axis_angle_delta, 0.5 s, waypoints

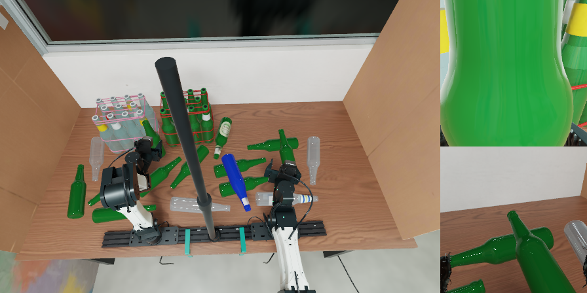R 235 -299 190, 96 -28 -5, -28 -96 1, 92. L 400 271 158, 97 -22 -10, -22 -97 -3, 64. Camera -200 -23 1008, 55 -1 -84, -4 -100 -1

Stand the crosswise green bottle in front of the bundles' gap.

right position: 0.0 0.0 0.0
left position: -0.3 -0.2 -4.2; rotation: -0.39 0.88 -0.25 3.7; gripper: 2.3
